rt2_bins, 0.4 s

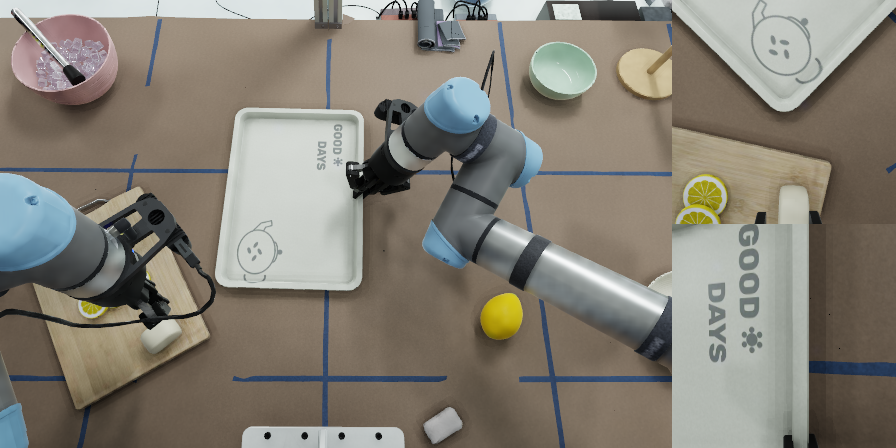R 542 -70 23, -1 39 -92, -3 -92 -39, 12. L 313 245 165, -1 0 -100, -74 -67 0, 32. Camera 194 -16 794, 34 -1 -94, 0 -100 1

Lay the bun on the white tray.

0 128 128 128 128 128 128 255 120 133 114 127 128 126 57
